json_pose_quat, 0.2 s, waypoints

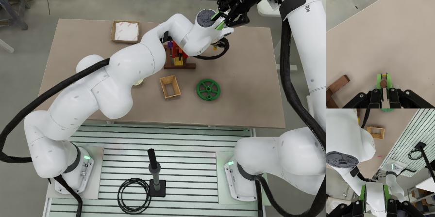R 348 -176 477, -9 49 -87, -93 -35 -10, 33. L 549 -255 112, 36 -30 -88, -50 -86 8, 12. Camera -204 -17 1076, 38 0 -92, 4 -100 1
{"right": {"position": [0.348, -0.176, 0.477], "rotation": [0.185, -0.801, 0.540, 0.181], "gripper": 0.033}, "left": {"position": [0.549, -0.255, 0.112], "rotation": [0.101, 0.939, -0.245, 0.220], "gripper": 0.012}}

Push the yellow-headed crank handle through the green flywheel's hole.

{"right": {"position": [0.349, -0.176, 0.477], "rotation": [0.186, -0.801, 0.539, 0.180]}, "left": {"position": [0.536, -0.276, 0.085], "rotation": [0.067, 0.943, -0.220, 0.241], "gripper": 0.000}}
